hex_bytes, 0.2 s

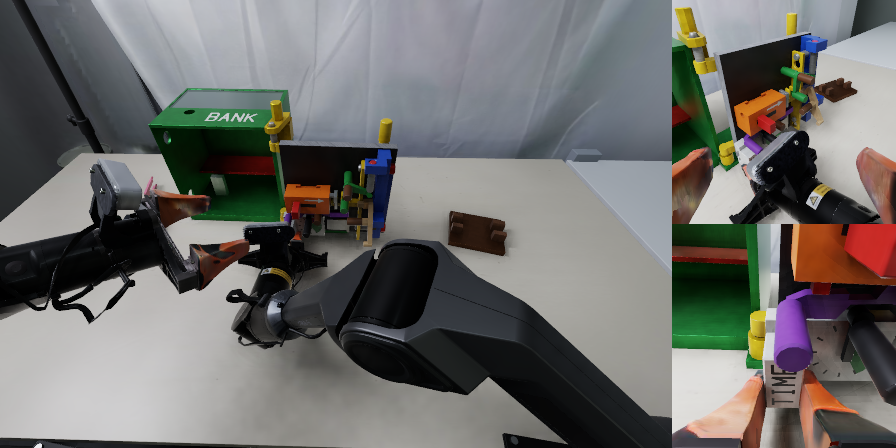R -94 451 421, 5 27 96, 100 -2 -5, 22. L -158 286 292, 73 27 63, 65 2 -76, 99. Camera 481, 0 70 72, 100 0 0

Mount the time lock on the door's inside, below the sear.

80A7F97FE800800800FFF800800800800800800012
